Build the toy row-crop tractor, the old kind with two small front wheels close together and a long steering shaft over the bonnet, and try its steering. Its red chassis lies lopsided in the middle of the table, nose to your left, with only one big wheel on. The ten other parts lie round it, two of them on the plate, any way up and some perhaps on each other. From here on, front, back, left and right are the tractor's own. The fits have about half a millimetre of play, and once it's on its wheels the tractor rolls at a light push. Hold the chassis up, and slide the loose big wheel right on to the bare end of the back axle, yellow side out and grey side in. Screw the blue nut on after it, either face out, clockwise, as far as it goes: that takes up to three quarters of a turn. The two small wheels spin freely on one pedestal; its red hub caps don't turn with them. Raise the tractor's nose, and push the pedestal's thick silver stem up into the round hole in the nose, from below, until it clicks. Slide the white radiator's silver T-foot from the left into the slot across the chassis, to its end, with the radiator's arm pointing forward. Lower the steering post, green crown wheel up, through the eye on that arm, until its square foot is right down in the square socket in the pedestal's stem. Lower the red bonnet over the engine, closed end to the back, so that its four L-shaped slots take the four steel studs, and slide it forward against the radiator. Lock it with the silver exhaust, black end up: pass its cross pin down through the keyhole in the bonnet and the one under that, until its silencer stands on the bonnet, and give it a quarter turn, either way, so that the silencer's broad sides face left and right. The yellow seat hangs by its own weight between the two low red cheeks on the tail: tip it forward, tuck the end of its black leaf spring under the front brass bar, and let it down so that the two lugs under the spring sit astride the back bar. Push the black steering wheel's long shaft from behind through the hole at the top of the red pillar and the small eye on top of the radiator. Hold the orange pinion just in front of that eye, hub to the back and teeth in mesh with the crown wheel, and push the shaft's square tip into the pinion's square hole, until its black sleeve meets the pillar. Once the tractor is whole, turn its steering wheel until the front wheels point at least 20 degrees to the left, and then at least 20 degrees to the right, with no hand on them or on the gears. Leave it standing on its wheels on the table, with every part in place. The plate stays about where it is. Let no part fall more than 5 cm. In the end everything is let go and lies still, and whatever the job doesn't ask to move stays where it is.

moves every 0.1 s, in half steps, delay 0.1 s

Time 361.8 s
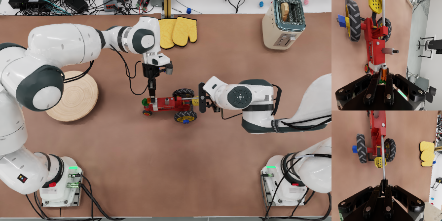C569 R553724352497590543494457590012e628589275 L483723346501574433504433426019e409615317

R437498498
R430502497
R426506497
R421510497
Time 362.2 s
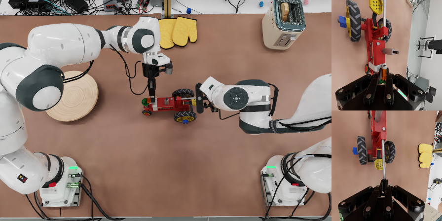C569 R550722352497590544492455589012e627590275 L483723346502574433504433426019e409614317

R422512499
R427514499496502505490 L506500499
R428514498496502505490 L511500499
R433512498496502505490 L515500499
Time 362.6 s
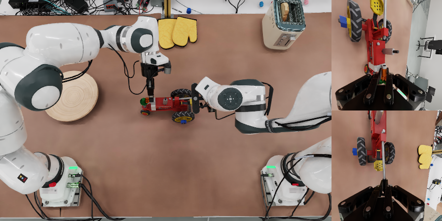C569 R546722352498589545492455589012e626590277 L481722347501574433505433426019e408614317

R439512497496502505490 L515500499
R443512497497502506490 L515500499
R443512497497502506490 L515500499
R443512497497502506490 L515500499
R443512497497502506490 L513500500
R443512497497502506490 L513500500
R443512497497502506490 L513500500
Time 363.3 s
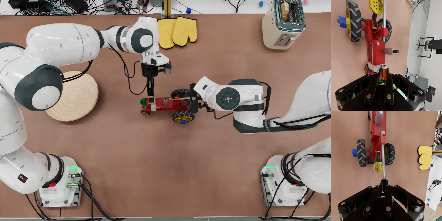C569 R545722352499589545492455589012e625590278 L482722346501574433504433426019e408614317

R446510497497502506490 L513500500
R449508498497502506490 L513500500
R451508497497500506490 L513500500
R453508498 L513500500
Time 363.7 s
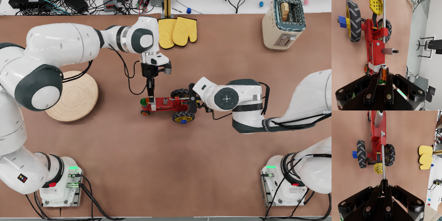C569 R544723352499590544493456589012e624590279 L482722346501574433504433426019e408614317

R453506498 L513500500
R456506499 L512500500
R456506499 L513500502
R458506498 L513500502
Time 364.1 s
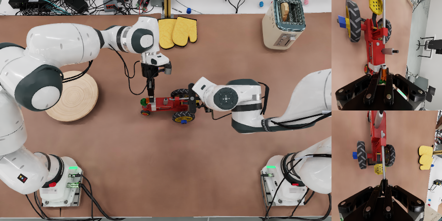C569 R543723352498590544493456589012e623590279 L482722346501574433504433426019e408614317

R465506499 L510500501
R475504500 L508500502
R494504501 L504502503
R511504503 L497502504
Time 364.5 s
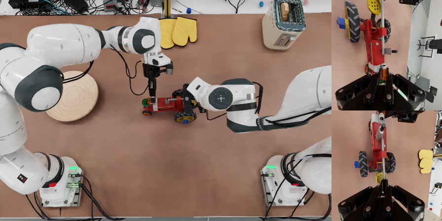C569 R537723351495590543493457590012e621591282 L484722346501575434503434425019e409614316

R521502505 L493504504
R523502504 L490506503
R523502504 L490506503
R523502504 L490506503
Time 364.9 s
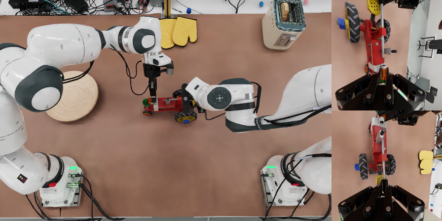C569 R536723351495590543493457590012e620591283 L484722346502575433503433425019e409614317

R523502504 L492504502
R523502504 L494500501
R520500503 L496498500
R515498503 L496498500
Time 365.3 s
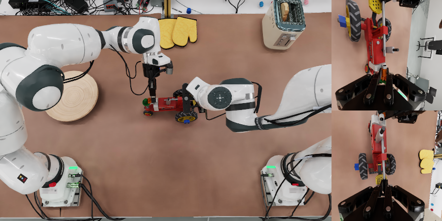C569 R537724351496590543494457590012e620591283 L484723346502574433504433426019e409615317

R510496501 L496498500
R504494500 L496498500
R502494499 L496498500
R502494499 L495500498
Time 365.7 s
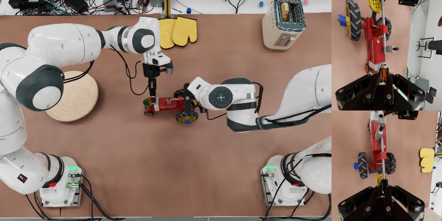C569 R538724352496590542494457590012e621591282 L484723346502574433504433426019e409615317

R502494499 L495500498
R502494499 L495500498
R500494500 L496500500
R497494499 L496500500
R493496499
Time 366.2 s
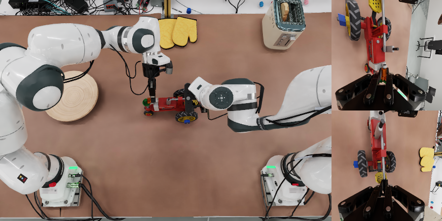C569 R540724352497590543494457590012e621591282 L483723346502574432504432426019e409615317

R488496500
R488496500
R488496500
R484494500 L503500501
R481492499500498500490 L504500500
R474492498 L506500499
R464494497501500497490 L508500498
R454494495 L510500497
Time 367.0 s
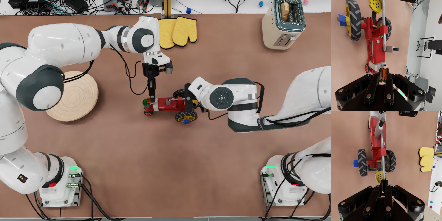C569 R540724352498590543494457590012e621591281 L483722346502574433504433426019e409615317

R445496496 L510502497
R446502497 L508502498
R451506497 L511502499
R453508498 L513502500
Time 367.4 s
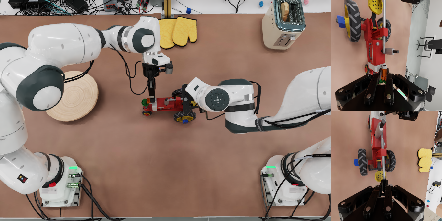C569 R538722351499589545492455589012e621591281 L483722346501574432504433426019e409615317

R458508498 L516502500
R458506498 L518502499
R457506496 L518502499
R457506496 L518502499
R457506496496502505490 L517502498
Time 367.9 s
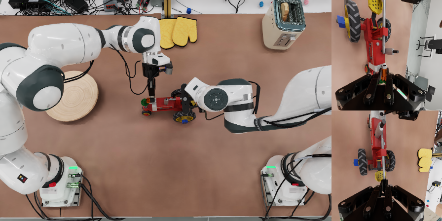C569 R537723352500589545492455589012e620591282 L482722346500574433504433426019e409615317

R457506496496502505490 L517502498
R459504495496502505490 L517502498
R458504493496502505490 L517502498
R458504493497502506490 L517502498
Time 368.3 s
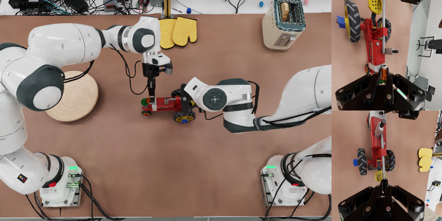C569 R537723352501589545492455589012e620591282 L483722346500574433504433426019e409615317

R458504493497502506490 L517502498
R458504493497500506490 L517502498
R458504493497500506490 L517502498
R500500500500500500490 L500500500500500500490
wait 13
R502502499
R503506501499500503490
R501506502498500505490
R498506501499498507490
R498506501499498507490
R500506500499500507490
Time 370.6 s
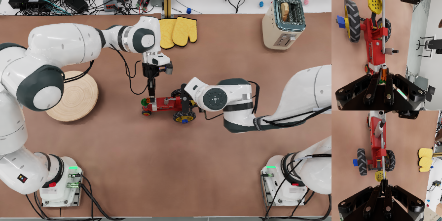C569 R537723352500590545492456589012e620591282 L483722346500574433504433426019e409615317

R500504500
hold
hold
hold
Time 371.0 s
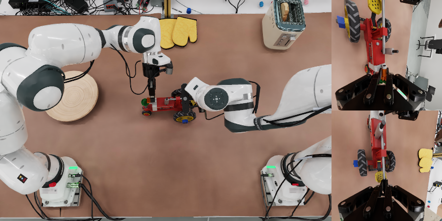C569 R537723352499590544493456589012e620591283 L483722346500574433504433426019e409615317

hold
hold
hold
hold
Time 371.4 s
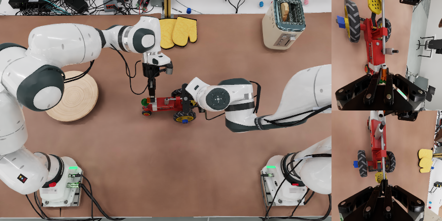C569 R537724352497590544494456589012e620591283 L483722346500574433504433426019e409615317

hold
R503500501
hold
R496500500 L497500499
R488500500 L496502497
R476498497 L496502497499498498490
R462498498502498499490 L496502497
R451498497 L496502497
R442500498 L496502497
R446504497 L496502497
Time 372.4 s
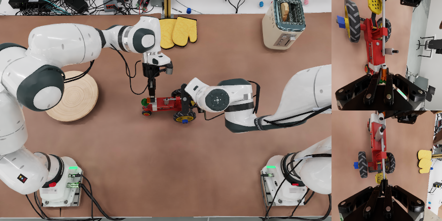C569 R536723352497589545493455589012e620591283 L483722346500574433504433426019e409615317

R447506499 L498502496
R452506499 L502502495
R454506500 L506502494
R456506499 L508502493
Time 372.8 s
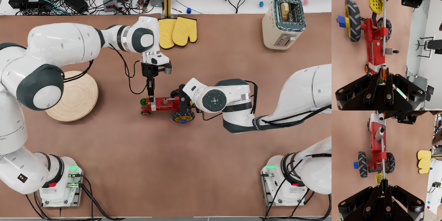C569 R534723351497589545493455589012e619592283 L481722346500573432505432427019e408615318

R456506499 L508502493
R456506499 L508502493
R456506499 L509502495
R459506500 L511502494
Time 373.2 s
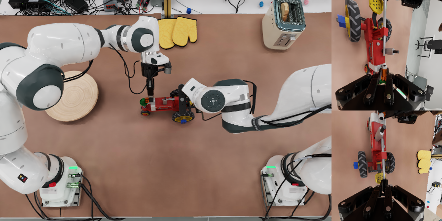C569 R534723351498589546493454589012e619592283 L481722346500573432505432427019e408615318

R461506499 L513502495
R462506501 L513502495
R462506501 L513502495
R462506501 L513502495
R462506501 L513502495
R462506501 L513502495
R462506501 L513502495
R462506501 L513502495
R462506501 L513502495
R462506501 L513502495
R470504498 L513502495
R478502498498500501490 L513502495
R486502499 L513502495
R493502499 L513502495
R493502499 L513502495
R493502499 L513502495
R491502500 L513502495
R491500500 L513502495
R491500500 L513502495
R491500500 L513502495
R491500500 L513502495
R490500499 L513502495
R491500500 L513502495
R491500500 L513502495
R491500500 L513502495
R491500500 L513502495
R491500500 L513502495
R496504500 L513502495
R498508501496500505490 L513502495
R494508501494500506490 L511502496
R491508500493500508490 L511502496
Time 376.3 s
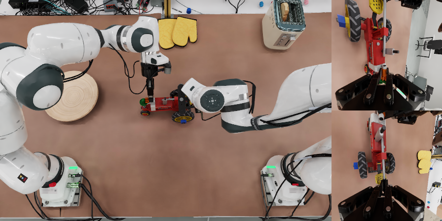C569 R533723351497589545494455589012e618592284 L481723346500573432505432427019e408615318

R496508500 L504502495
R501508502 L498502496
R504506503 L494500497
R503506501 L492500498
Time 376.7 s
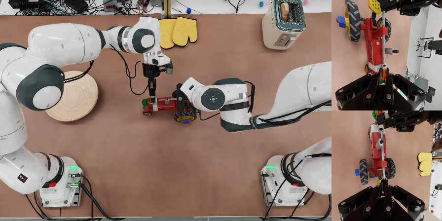C569 R530723351494590543495456590012e618592285 L483723346502574433504433426019e409615317

R501506502 L492500498
R501506502 L492500498
R503506501 L492500498
R505506502 L493500499
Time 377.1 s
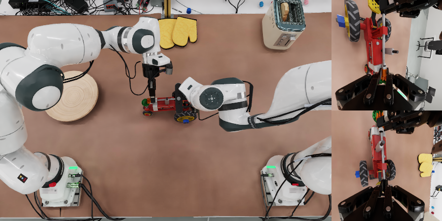C569 R528724351493590543495457590012e617593286 L483723346502574433505433426019e408614317

R510506501 L494500501
R514504501 L496500500
R517504502500502496490
R519504501499502494490
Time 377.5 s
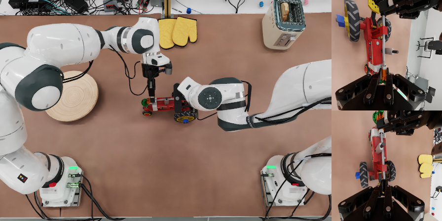C569 R527724351492590543495457590012e616593286 L483723346502574433504433426019e408614317

R519504501499502494490
R519504501501502493490
R519504501502502495490
R517504502
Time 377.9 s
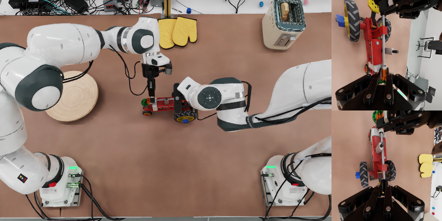C569 R527724351493590543495457590012e616593286 L483723346502574433504433426019e408614317

R516504500
R514504501
R513504500
R512504500
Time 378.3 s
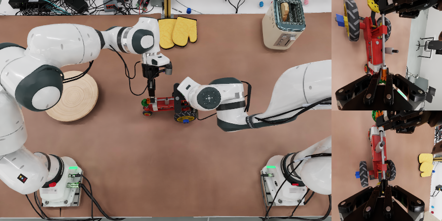C569 R528724351495590543495457590012e616593286 L483723346502574433504433426019e408614317

R509502500
R509502500
R509502500
R509502500
R507502501
R506502499
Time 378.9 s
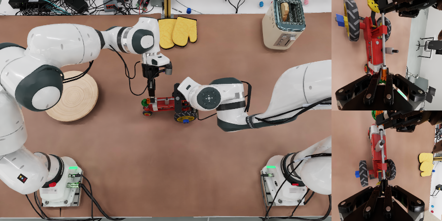C569 R528724351495590543495457590012e616593286 L483723346502574433504433426019e408614317

hold
hold
hold
hold
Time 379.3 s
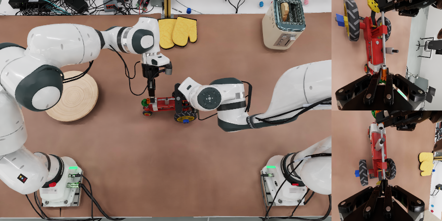C569 R529724351496590543495457590012e616593286 L482723346501574433504433426019e408614317

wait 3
R495498498 L503498501
R493498499499498498490 L505498502
R490498499 L505498502
R488498500 L505496502
R486498499 L505496502
R483498498 L505496502
R481498499 L505496502
R478498498 L505496502
R474498498 L505496502
R472498499 L505496502
R471498497 L505496502
R470498498 L505498502
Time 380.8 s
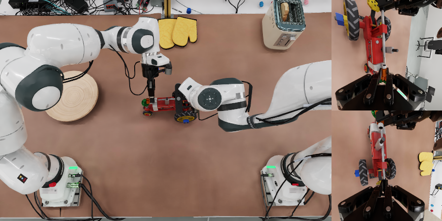C569 R529724351496590543495456590012e616593286 L482723346501574432504432427019e408614317

R470498498 L506500503
R470498498 L505502502
R470498498 L504502503
R470498498 L504502503
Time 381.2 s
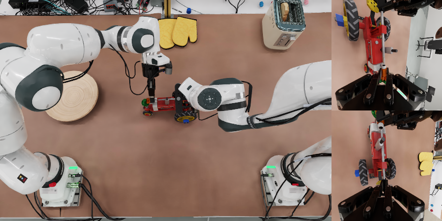C569 R529724351496590543495456590012e616593286 L483722346501574432504432426019e408614317

R470498498 L503502501
R471500497 L503504501
R478500498 L501504502
R488500500 L501504502
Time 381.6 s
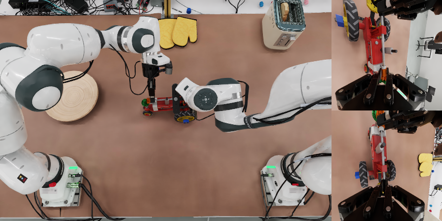C569 R527724351497590544494456590012e615593287 L483722346501574432504432426019e409614317

R493500499 L502502504
hold
hold
hold
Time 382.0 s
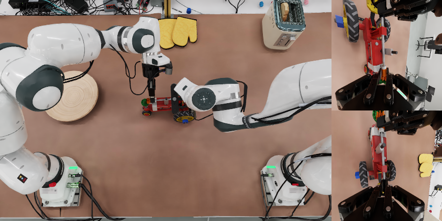C569 R526724351497590543494457590012e614594287 L483722346501573432504432427019e409614317

hold
R496500500
R493500499
R490500499
R488500500
R486500499
R483500498
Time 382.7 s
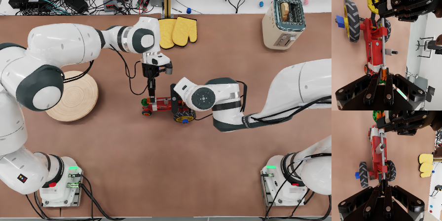C569 R525724351497590543494457590012e614594288 L483722346501574432504432427019e409615317

R483500498
R486500499
R490500499
R492500498
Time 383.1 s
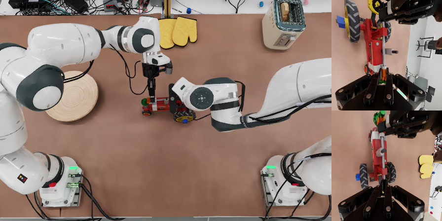C569 R523724351496590543494457590012e613594288 L483722346501574432504432426019e409615317

R493500499
R493500499
R495500498
R495500498
R495500498
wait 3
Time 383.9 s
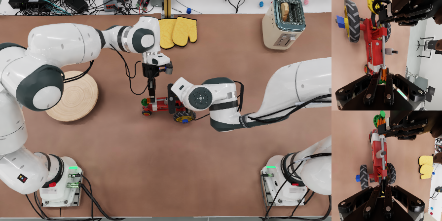C569 R522724351496590543494457590012e613594289 L483722346501574432504432426019e409615317

hold
R504500500
R504500500
R504500500
R504500500
R502500499
R498500501
R496500500
R493500499
R491500500
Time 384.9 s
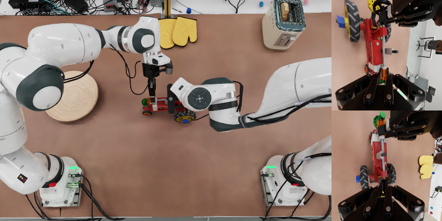C569 R522724351496590543494457590012e613594289 L483722346501574433504433426019e409615317

R490500499
R488500500
R488500500
R488500500 L496500497
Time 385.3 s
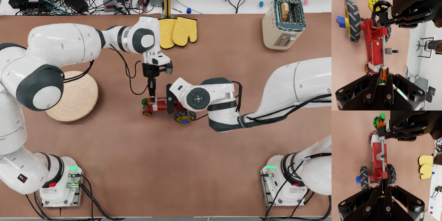C569 R521724351496590543494457590012e612595289 L483722346501574433504433426019e409615317

R487500500 L496500497
R487500500 L496500497
R487502500 L495500498
R488502500 L496500497
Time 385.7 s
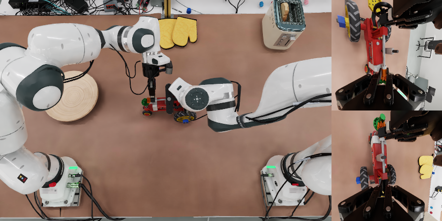C569 R520724351497590543494457590012e612595289 L483723346501574433504433426019e409615317

R490502499 L496500497
R491502500 L496500497
R491500500 L496500497
R491500500 L496500497
R493500499
R494500501
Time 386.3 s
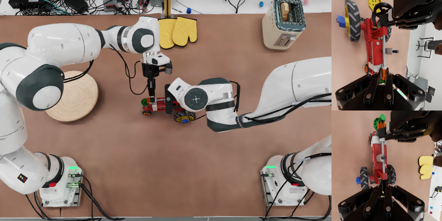C569 R520724351497590543494457590012e611595290 L483723346501574432505432427019e408615317

R496500500
R496500500
R496500500
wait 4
L502500499502500499516
L502500499502500499516
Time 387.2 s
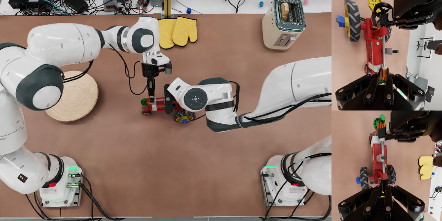C569 R519724351497590543494457590012e611595290 L482723346501573432505432427019e408615317

L502500499502500499516
L499500498502500499509
R505500502 L496504500
R512500500 L491504500
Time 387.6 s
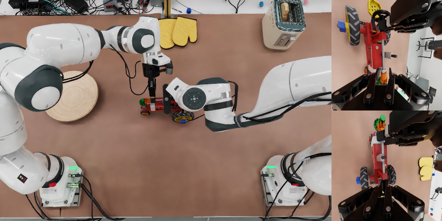C569 R517724351496590543494457590012e610596291 L484722346502574433504433426035e408614317

R512500500 L491504500
R512500500 L492504502
R512500500 L492504502
R512500500 L492504502
R512500500 L492504502
R513500502 L494504501
R514500501 L494504501
R514500501 L494504501
R514500501 L496504500
R514500501 L496504500
R512500500 L496504500
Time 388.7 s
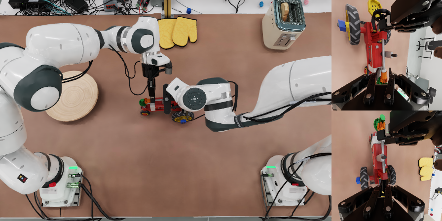C569 R518724351495590543494457590012e611595290 L483722346502574433504433426035e408614316

R510500501 L496504500
R507500501 L496504500
L496504500
L498504501
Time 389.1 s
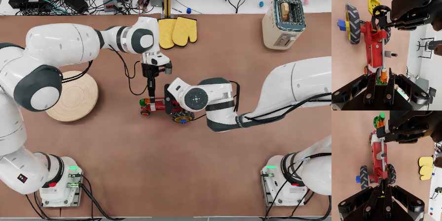C569 R519724351496590543494457590012e611595290 L483722346502574433504433426035e408614316

L498504501
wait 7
L500498509
L501492515500500500500
L502470533502498499500
L505448550
L497410552504490503466
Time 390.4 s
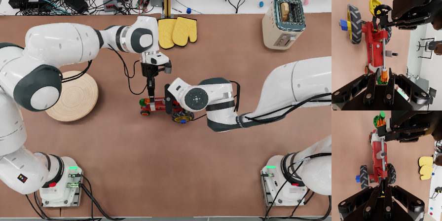C569 R519724351496590543494457590012e611595290 L482722348503575434505433426035e408613316

L492376543504484507466
L481362519504462520466
L475360496507444530481
L473386476507420537500
